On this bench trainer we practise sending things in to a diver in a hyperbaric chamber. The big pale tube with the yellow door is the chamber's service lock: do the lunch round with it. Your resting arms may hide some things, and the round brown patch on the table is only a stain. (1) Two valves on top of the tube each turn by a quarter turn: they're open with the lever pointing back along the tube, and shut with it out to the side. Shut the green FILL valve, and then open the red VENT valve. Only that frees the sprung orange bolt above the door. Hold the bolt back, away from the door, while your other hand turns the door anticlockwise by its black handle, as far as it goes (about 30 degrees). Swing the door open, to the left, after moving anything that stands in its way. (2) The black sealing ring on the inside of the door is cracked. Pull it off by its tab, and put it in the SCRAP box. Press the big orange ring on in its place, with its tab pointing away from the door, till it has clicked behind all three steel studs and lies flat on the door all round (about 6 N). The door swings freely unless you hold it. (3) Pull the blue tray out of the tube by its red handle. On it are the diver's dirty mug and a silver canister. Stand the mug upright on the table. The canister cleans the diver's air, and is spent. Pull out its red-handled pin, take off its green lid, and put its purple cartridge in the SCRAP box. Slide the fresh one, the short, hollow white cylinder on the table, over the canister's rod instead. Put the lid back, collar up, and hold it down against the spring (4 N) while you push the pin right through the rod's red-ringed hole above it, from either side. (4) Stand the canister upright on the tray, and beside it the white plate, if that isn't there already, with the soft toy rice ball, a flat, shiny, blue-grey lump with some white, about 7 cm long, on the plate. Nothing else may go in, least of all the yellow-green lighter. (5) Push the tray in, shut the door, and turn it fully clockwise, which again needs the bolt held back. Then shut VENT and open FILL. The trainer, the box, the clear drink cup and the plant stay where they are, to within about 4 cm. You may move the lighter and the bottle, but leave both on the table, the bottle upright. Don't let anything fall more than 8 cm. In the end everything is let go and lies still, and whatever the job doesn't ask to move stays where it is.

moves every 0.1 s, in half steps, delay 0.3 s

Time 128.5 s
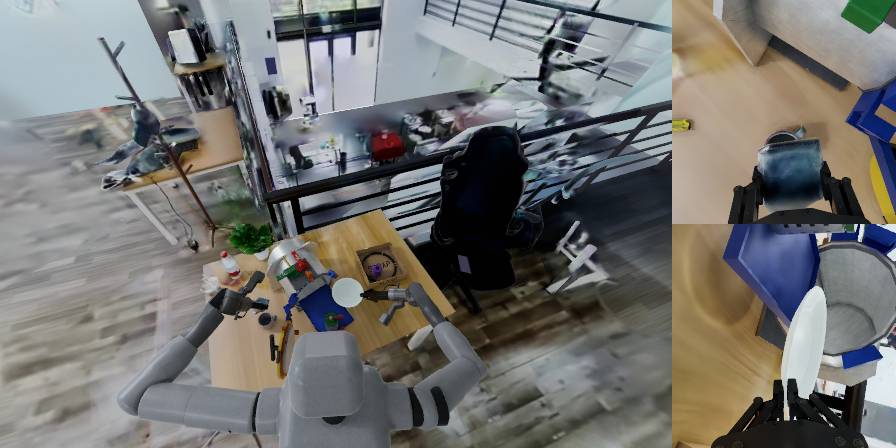C549 R522789384412542521459409509003e606739300 L416771367513592537594500467051e369701276

R437506487 L576466488502516500500
R441506487 L576468488502516500500
R444506482498498498497 L576472490500516500500
R444506476 L574474490500516500500
R447506474498498496497 L573478492502514500500
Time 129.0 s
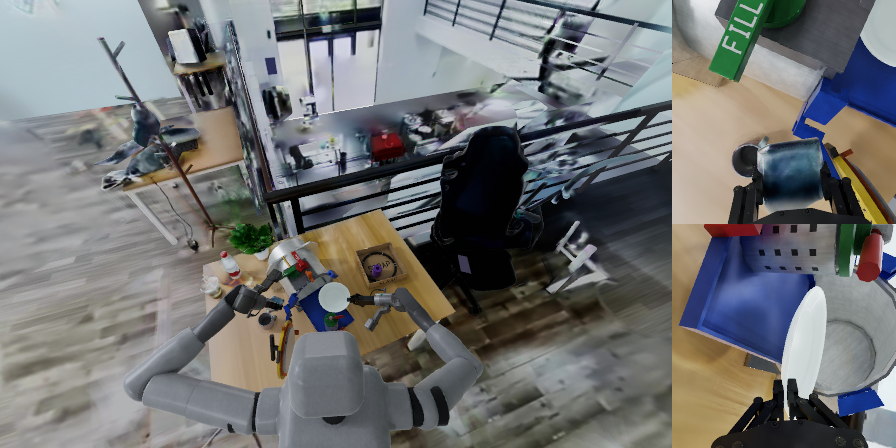C549 R507791380412543520458410509003e604741300 L434762364517592535589500455051e371698283

R452512477497498492497 L573482492502514500500e523460545
R468518484496498485497 L573490494500514500500e527454547
R481522490496498481497 L571494496500512500500
R490514497496500481514 L570504502500510500500
R492508497496500483505 L568512507500510500500
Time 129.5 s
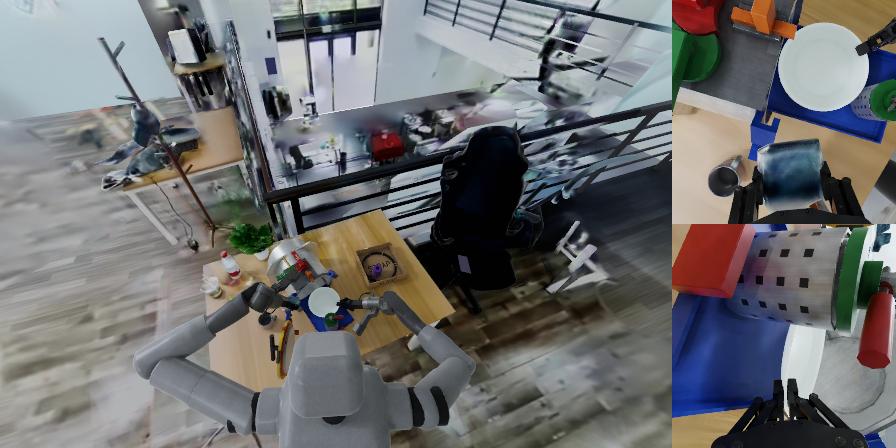C549 R496794375415549519452413510003e600744302 L453756362522592533583500444051e376692295

R496506498498498484506 L565524513498508500500
R496506498498498486500 L562532519498506500500e550480558
R496502500499500492500 L553542526e550488556
R496500498 L543548533
R496500498 L534558538
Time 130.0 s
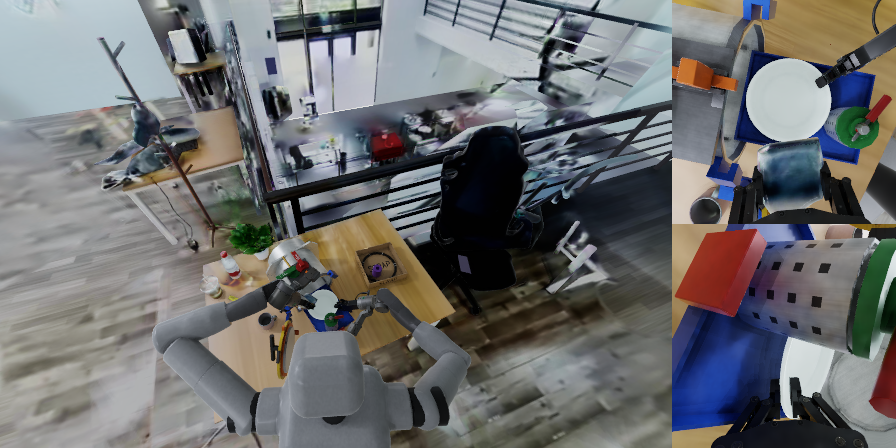C549 R494797374424563517439422513010e598744305 L471758365525592531578500438051e385687308

L530564540496498502500
L522562539496494500500
L518560538
L508538519
L502516500
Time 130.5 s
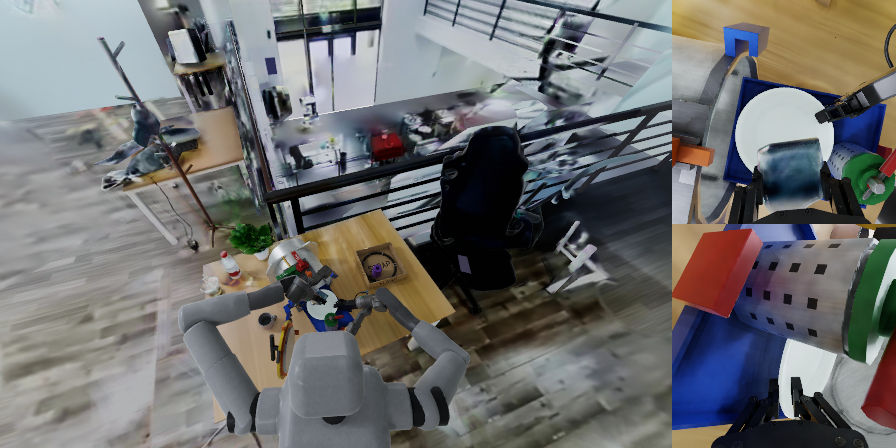C549 R494797374425564517437423513011e597743306 L480770375524592532578501438051e395688320

L502504498
L502504498
L502504496
L502502496
L502502496
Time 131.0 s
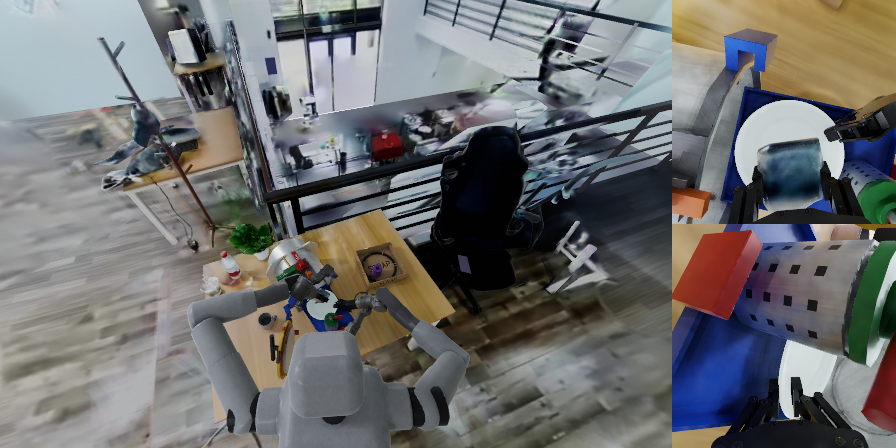C549 R494798374425564517437423513011e598743306 L481776379524592531579500439051e399691323

L502504496
L502504496
L502502496
L502502496
L502504496
L502504496
R510496497 L502502496
R521492494 L502502496
R535474494 L502502496
R541456492 L502504496
R542450485496504504500 L502528496
R539452478491510507500 L502550498
R528478461482520514500 L501568494498498502500
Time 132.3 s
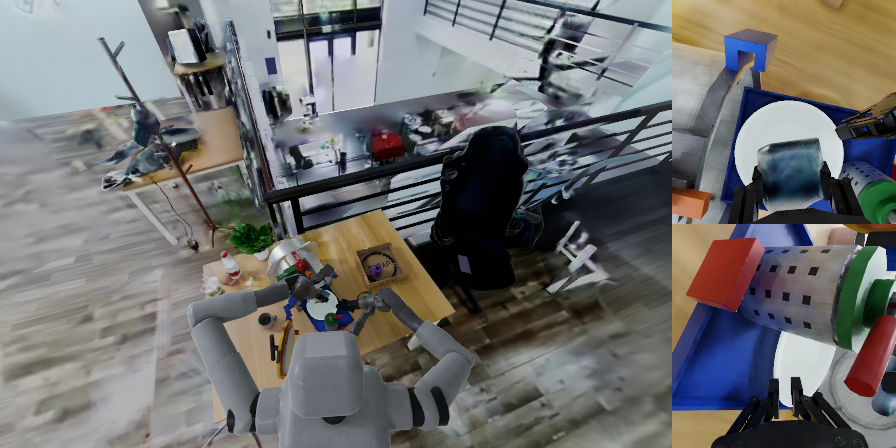C549 R498794373425564516437423514011e601741304 L482776379524592531579500439051e399692324

R518498446476528519500 L502572496
R515510439470532521500 L500566496
R514506443469532523500 L501558494
R514506449470532521500 L500546496e504532502
R513506451470532521500 L501538494e502530502
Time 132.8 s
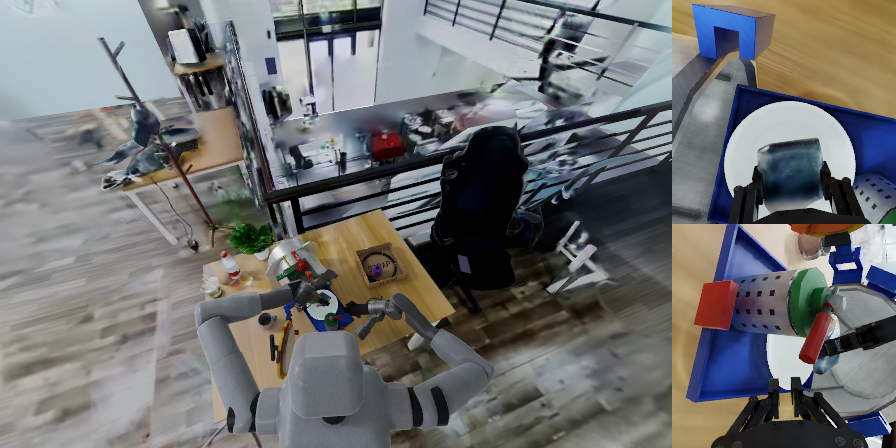C549 R504785364420557520452420535011e611735294 L482788379524592532579501439051e401697325

R511504457470534521495 L502522496498500500518
R513506459468534519495 L502508498498500500518
R508504463468532519500 L502502498500500498512
R508504467470532519500e511490459
R505506470470534521496e506496462
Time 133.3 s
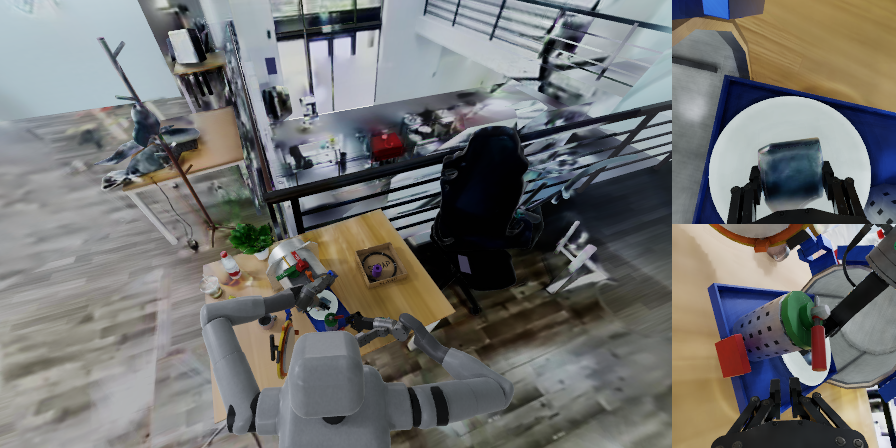C549 R506785353417546532485427567007e618730281 L482797379523592531580501439061e402703326

R505510472468534521500
R503514476468534519500
R500514480470534519500
R494518479470532521500
R492522483469532523500
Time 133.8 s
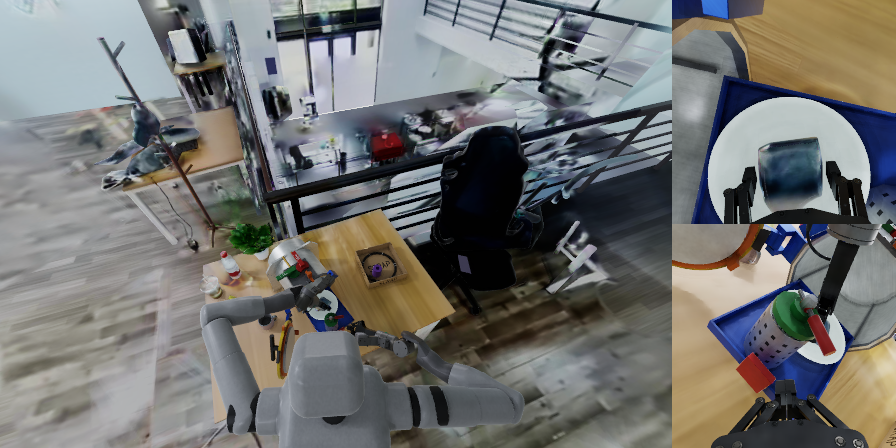C549 R507785347421542545521450584000e620728273 L482797379524592531580500439068e402703326

R489528487469534523500
R487534487467532523500
R483538488468528521500
R485542494472528519500
R490526495485516510500
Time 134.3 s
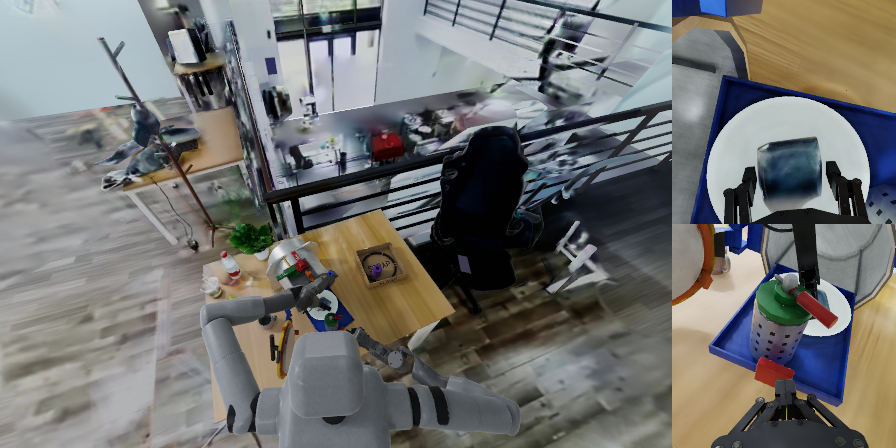C549 R506790344428541557554481582000e617734267 L482797379524592531580500439068e402703326

R498512496494504501500
R502504500
hold
hold
hold
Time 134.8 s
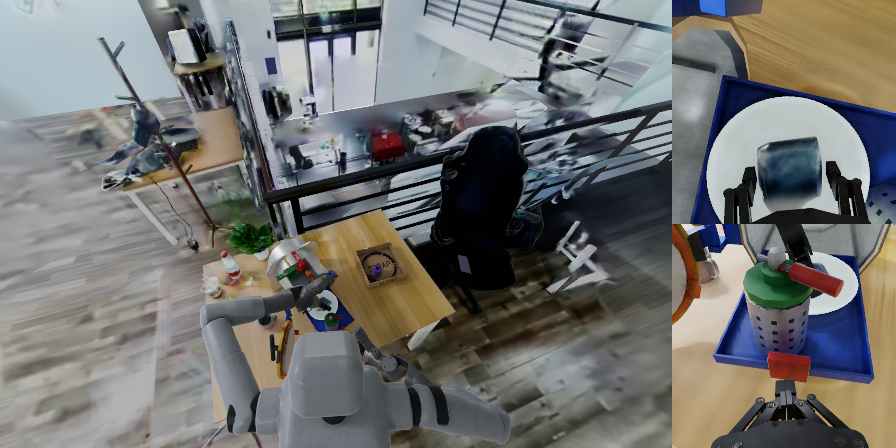C549 R503796343433543560567500574000e613741263 L482797379524592531580500439068e401703326

R502500502502500500504 L493472491
L486446482
L486404478498502496500
L489380471495506493500
R495502510 L494378479495508487500
R486502521 L500390482494508481500
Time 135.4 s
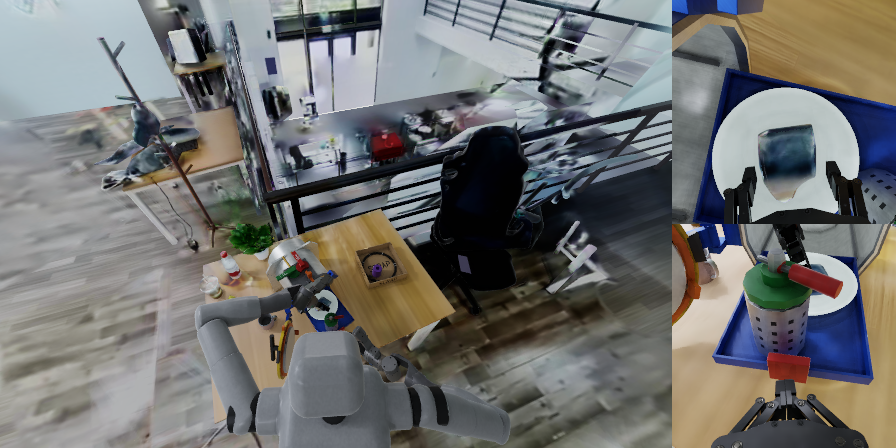C549 R503796343433543560567500574000e612741263 L481790375525592530579498439068e398700324

R474500537502502502500 L492406483492506479494
R464498550 L486416482492506479494
R455498563504504502500 L474428481494506477492
R450496571506504505500 L466434482497504475495
R448496573506504505500 L454448479495502473494
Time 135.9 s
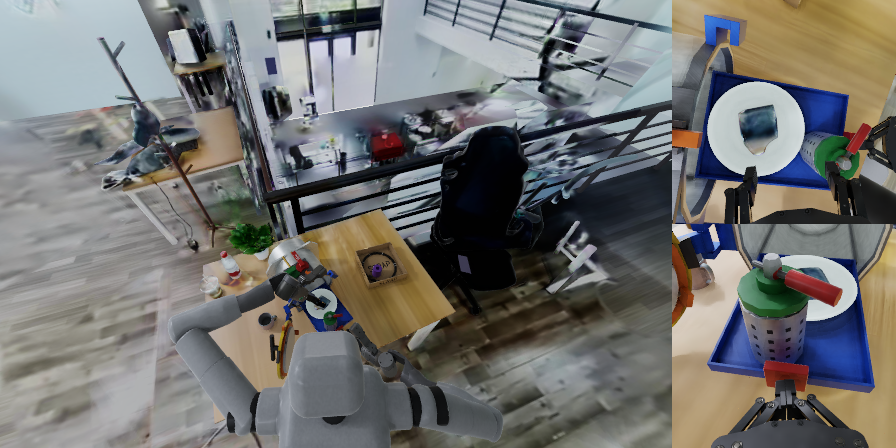C549 R499796348433542561567500574000e608746265 L479764368540590520574482435064e388692313

R448496573504504504500 L448456476497502473500
R448494573504506504500e430546535 L439470473497500473494e457516415
R448494573506506505500e428540534 L437478473499500474500e463516413
R447496575506504505500 L430492474499500476495
R449496575506504505500 L431498472500500478500
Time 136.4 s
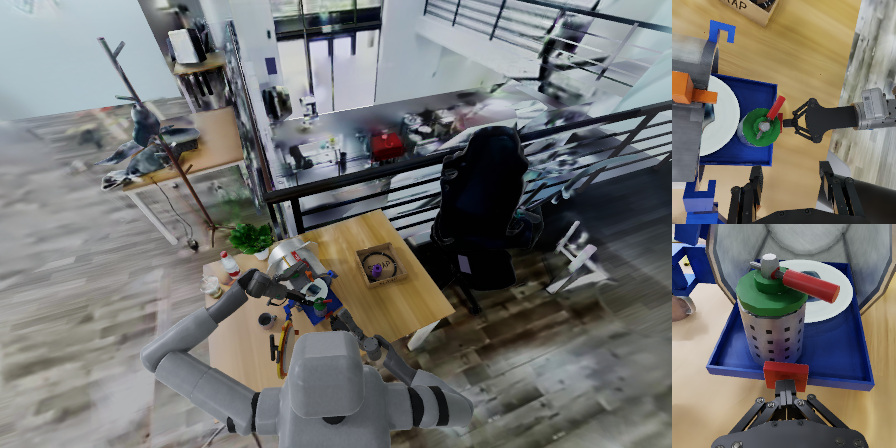C549 R487797365434538565570500571000e594759274 L469750362560578515564463433055e376695295

R449496575504506504500 L431510470500498478495
R448496573504506504500 L431516470500496478500
R453496565504504502500 L431524470500496480500
R459496558504502502500 L433528470502498482500
R471496541e457504523 L435536467504498484500
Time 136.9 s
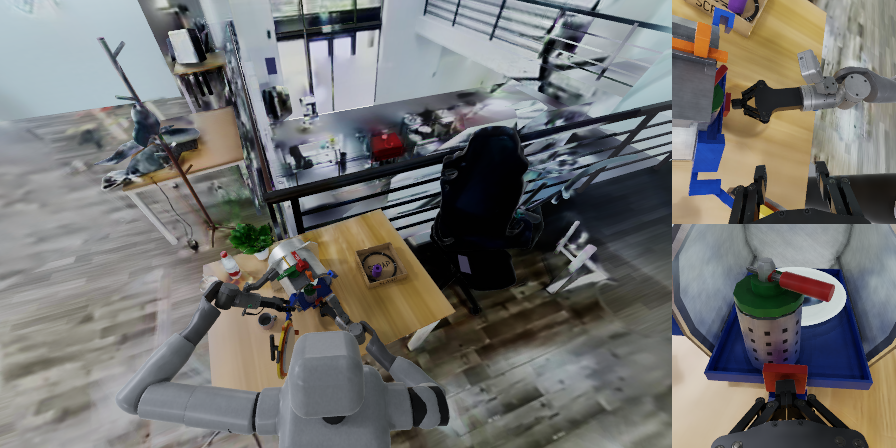C549 R474796384436534569573500568000e577766284 L452748354576563514553451431047e369700274

R481498526e470502513 L437542465504498486500
R488500519 L442546461504498486500
R490498519 L444550462505498489500
R494498513 L450556458505500492500
R497498506 L454558457505500494500
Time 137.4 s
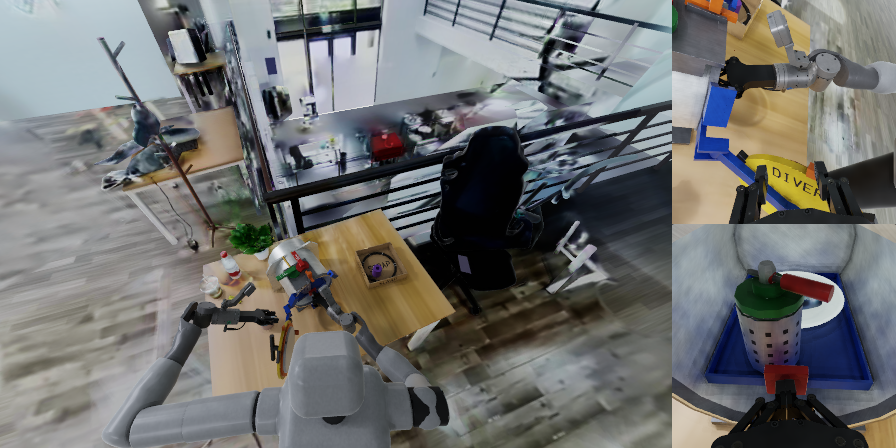C549 R466796394436531570574500567000e566767291 L436755346585550517545447428046e369703259

R500500500 L500500500500500500500
R500500500 L500500500500500500500
R500502502 L500500498506504499500
L491514493
hold
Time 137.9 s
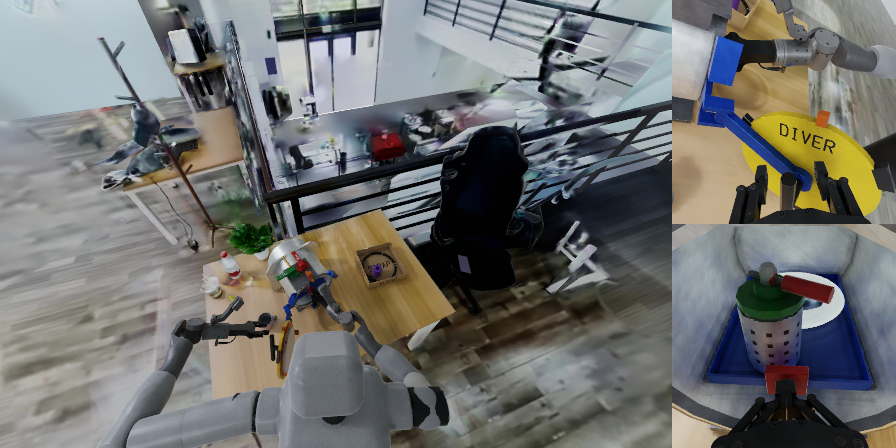C549 R465796395436531570574500567000e565767292 L428764339587545518542448426046e370703253

hold
R519494478 L497516490
R535488454 L496530481502502498500
R542480444498492498500 L493542475
R540464448498484498500 L491546471502502500500
R532446469500480498500 L493546471
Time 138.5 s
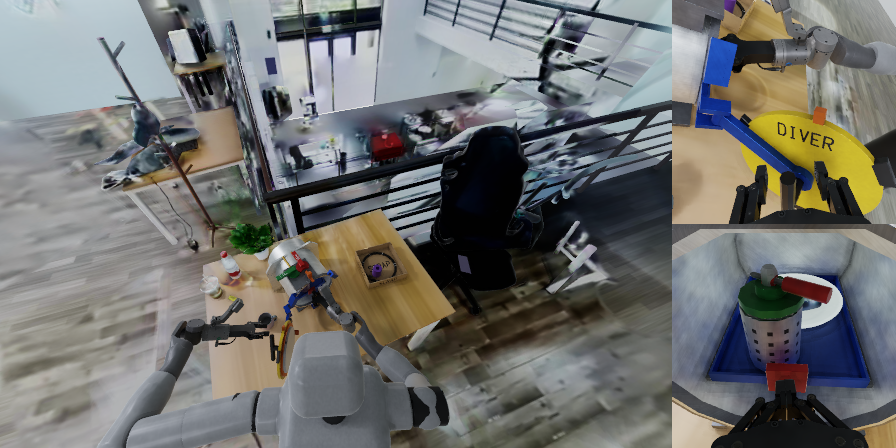C549 R467794393436531571574500567000e568767291 L428766337588544518541449424046e370703253

R522440480498476498500 L493546471502500498500
R517430494500476498500 L504546478
R514426500502476496500e531476532 L516546484500502500500
R510428501500474496500 L531532495
R508428505500476498500 L538526504
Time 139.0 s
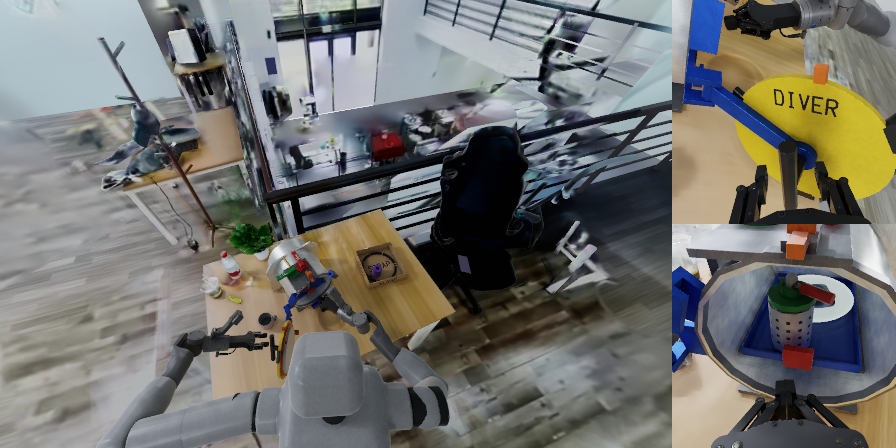C549 R474784383426533558561500579000e582763289 L427777331589543518539451422046e370703253

R507428511500476496500 L528512505500500500494
R503430512500474496500 L510504499500500500494
R499432524501474494500 L502500500500500500488
R495436528499472492500 L500502500500500500488
R488446533499470492500 L500502500500500500488
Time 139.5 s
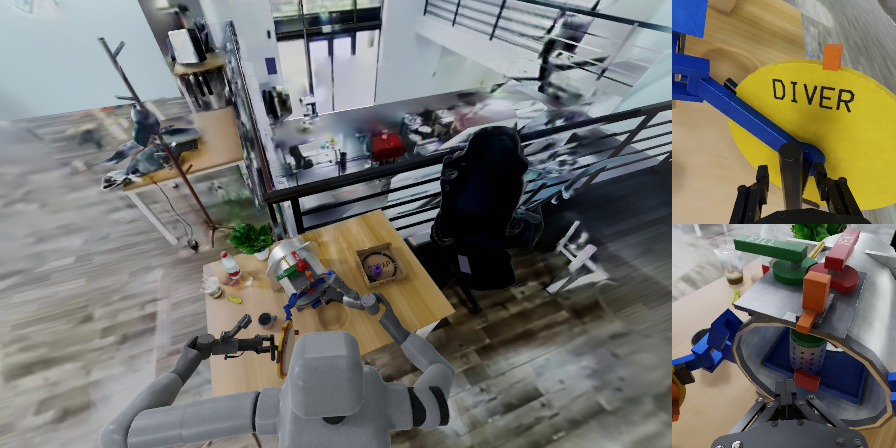C549 R475766382415536538541500591000e587755301 L433783330589543517539452421043e369703257

R484456538499470492500 L500500500500500500488
R491476527499484494500 L500500500500500500488
R498490514 L500500500500500500488
Re494506497 L500500500500500500489
L500500500500500500494
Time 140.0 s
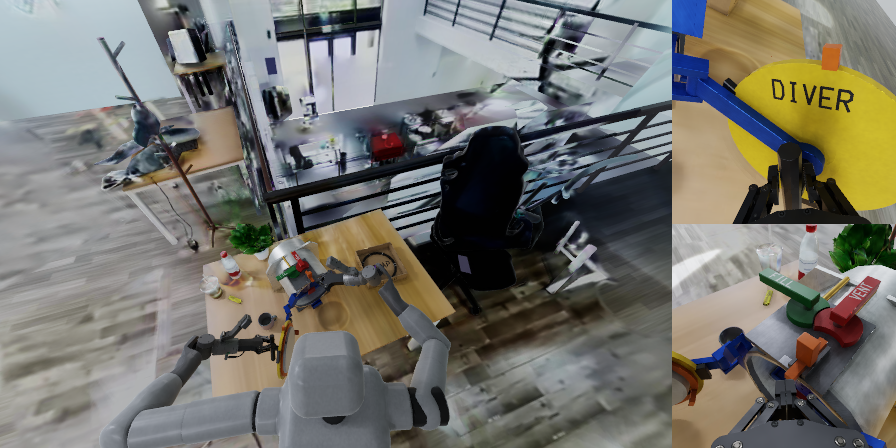C549 R473754388410542515516500599000e584743318 L433783330589543517539452421022e369703257

L517500496500490498494
L531500493500480496494
L547500491501476492504
L555498492501476488500
L571498498504472482500
